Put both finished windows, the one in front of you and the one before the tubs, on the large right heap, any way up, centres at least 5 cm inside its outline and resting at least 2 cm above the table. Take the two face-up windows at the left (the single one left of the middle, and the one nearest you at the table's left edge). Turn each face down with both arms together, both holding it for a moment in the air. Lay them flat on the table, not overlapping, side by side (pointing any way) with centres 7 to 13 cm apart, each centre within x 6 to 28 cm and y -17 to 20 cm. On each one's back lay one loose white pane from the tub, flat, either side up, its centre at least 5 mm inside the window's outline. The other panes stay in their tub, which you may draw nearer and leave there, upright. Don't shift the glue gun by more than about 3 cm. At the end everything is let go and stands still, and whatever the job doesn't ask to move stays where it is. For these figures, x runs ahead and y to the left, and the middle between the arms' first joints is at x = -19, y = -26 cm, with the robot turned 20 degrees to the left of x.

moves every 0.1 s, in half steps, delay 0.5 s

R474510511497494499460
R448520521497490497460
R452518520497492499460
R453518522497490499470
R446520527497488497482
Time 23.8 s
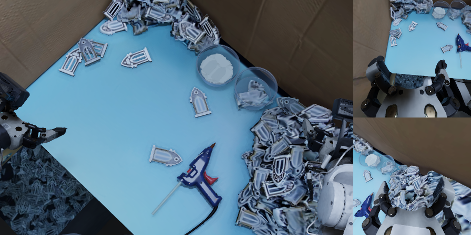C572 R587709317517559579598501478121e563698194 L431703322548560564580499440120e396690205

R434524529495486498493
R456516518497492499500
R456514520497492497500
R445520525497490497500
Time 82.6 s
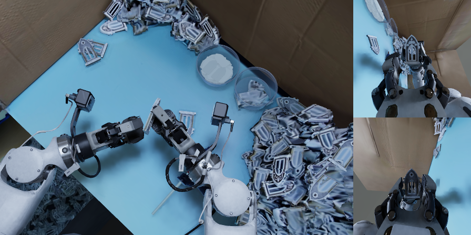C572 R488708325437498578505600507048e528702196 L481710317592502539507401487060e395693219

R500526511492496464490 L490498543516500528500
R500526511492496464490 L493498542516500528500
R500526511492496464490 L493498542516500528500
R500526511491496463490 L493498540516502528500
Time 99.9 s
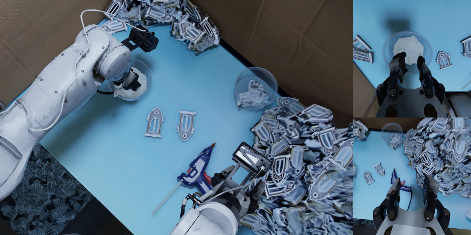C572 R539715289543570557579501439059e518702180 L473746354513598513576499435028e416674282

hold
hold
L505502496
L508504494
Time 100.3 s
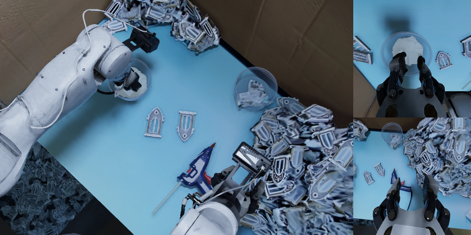C572 R539715289543570557579501439059e518702180 L472746355512598513575499434028e416672284

L507504495
L503506497
L500510496
L500512496
L498512496e497490508
L497510499e495488509
L491508504
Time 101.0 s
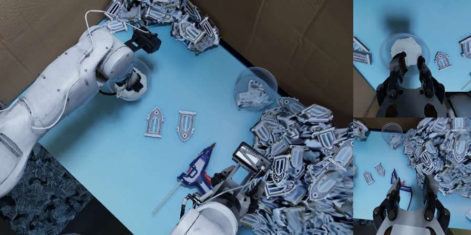C572 R539715289543570557579501439059e518702180 L474746354513598513576499434028e416672284

L494506500
L495506498
L495506498
L495504498
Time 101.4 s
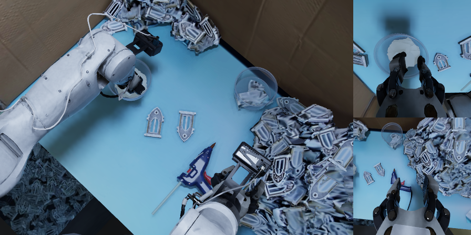C572 R539715289543570557579501439059e518702180 L475748353513598513575498434028e416672284

L495504498
L495504498
L495504498
L495504498
L495500498
L495494498
L494492500
L495490504
L498494505
L500498504
L502502504
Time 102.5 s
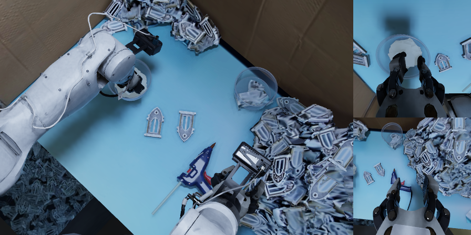C572 R539715289543570557579501439059e518702180 L474748354512598513576499434028e416671284

L503502503e499490507
L504504500e499488509
L498502505
L497502503
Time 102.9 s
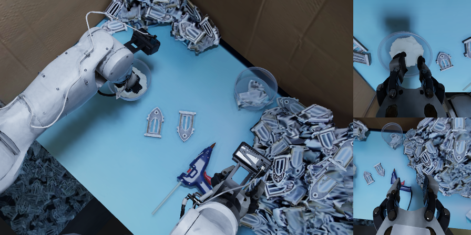C572 R539715289543570557579501439059e518702180 L473748354512598513576499434028e415671285

hold
hold
hold
L498500501500500500487
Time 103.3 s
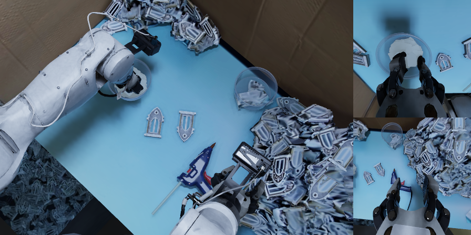C572 R539715289543570557579501439059e518702180 L473749354513598513575499434028e415670285

L498500501500500500487
L500500500500500500492
L500500500500500500493
L500500500500500500493
L500500500500500500493
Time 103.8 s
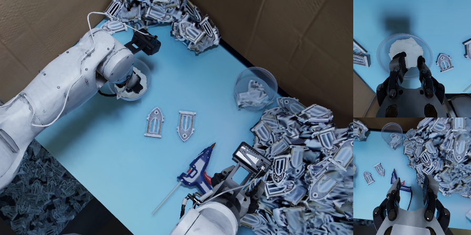C572 R539715289543570557579501439059e518702180 L473749355513598513575499434024e415669286

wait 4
L500482500
L500464500
L505442502
L508430503
L534450488502490499490
L555476471502480499495
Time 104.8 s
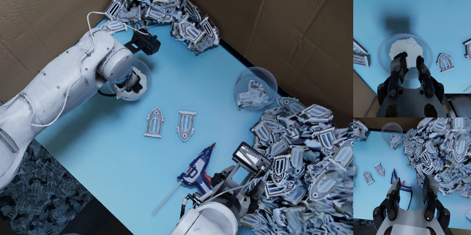C572 R539715289543570557579501439059e518702180 L472749354512598513576499434022e414669286

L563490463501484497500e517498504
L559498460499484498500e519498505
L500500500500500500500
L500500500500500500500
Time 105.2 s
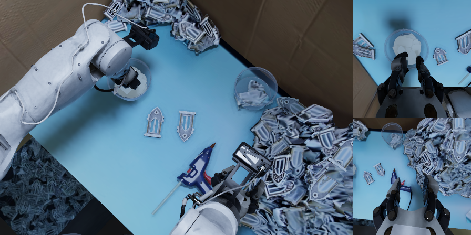C572 R539715289543570557579501439059e518702180 L473740354511599513577500436017e412667287

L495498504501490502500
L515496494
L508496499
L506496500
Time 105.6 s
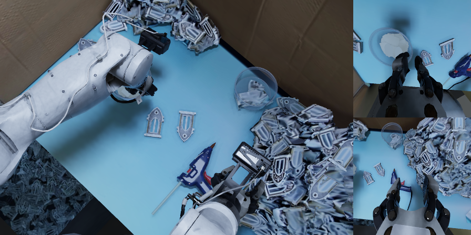C572 R539715289543570557579501439059e518702180 L482739347511599513583499444014e415668287

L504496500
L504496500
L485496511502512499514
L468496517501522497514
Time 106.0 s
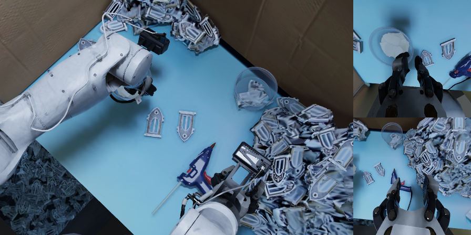C572 R539715289543570557579501439059e518702180 L481739348509599514585500447014e415667287

L470496517502514499509
L479510513502506499500
L485520511502506499500
L480526508498504501500e492490506
L483522505498504501500e492488508
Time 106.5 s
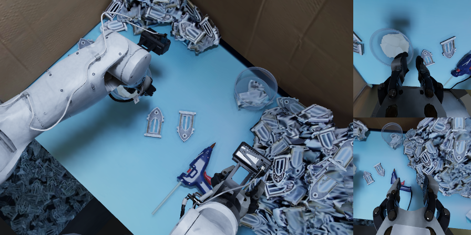C572 R539715289543570557579501439059e518702180 L479738349511599513580499440027e414667287

L483514511
L488512507502502499500
L492510506
L490512502500504500500
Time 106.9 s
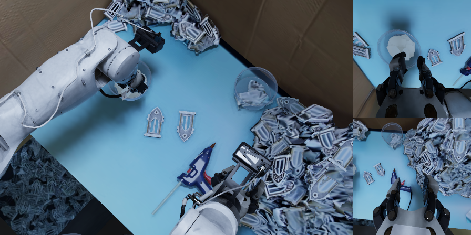C572 R539715289543570557579501439059e518702180 L476742350513598513577498437028e411666287

L490512502
L490512502
L493508503
L496504502e498490505
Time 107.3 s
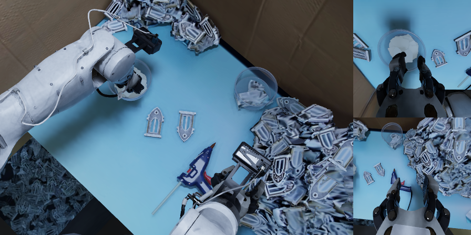C572 R539715289543570557579501439059e518702180 L474744352513598514576499435028e411665288

Le498490505
L495498504
L497500503
hold
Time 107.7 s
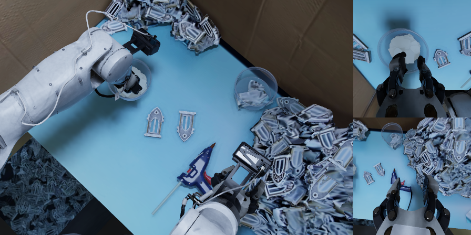C572 R539715289543570557579501439059e518702180 L473745353513598513575499434028e411665288

hold
hold
hold
hold
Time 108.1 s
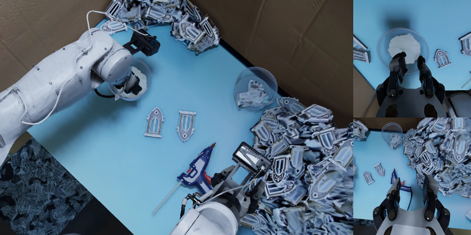C572 R539715289543570557579501439059e518702180 L473746352513598513575499434028e410665288

hold
L496504502
L494508502
L496510502
L499510498
L503510497
L505508496
L503508497
L503510497
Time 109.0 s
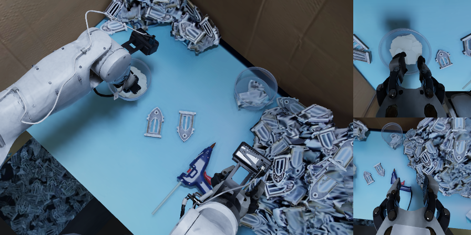C572 R539715289543570557579501439059e518702180 L472747353513598514575499434028e410665288

L503508497
L503504497
hold
hold
